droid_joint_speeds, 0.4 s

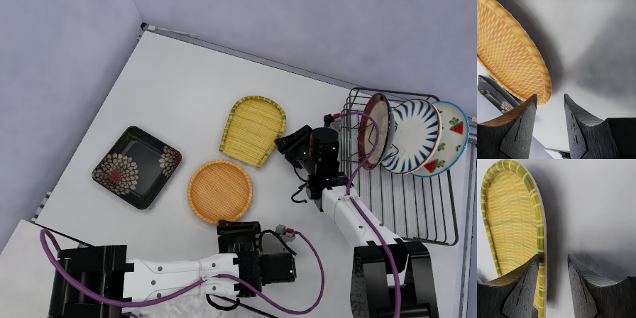R joints 25 126 77 13 -9 52, 487 -22 34, 67 47 -58, -9 -72 -69, 31. L joints -69 114 75 -53 -36 -4, 208 53 40, 53 24 -81, -73 -35 -58, 31. Camera 155 -5 774, 31 11 -94, 33 -94 0

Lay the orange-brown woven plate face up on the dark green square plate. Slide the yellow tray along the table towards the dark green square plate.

[0.00, 0.01, 0.01, 0.00, 0.00, 0.00, 0.66, 0.06, 0.02, -0.10, 0.18, -0.01, 0.08, 0.66]
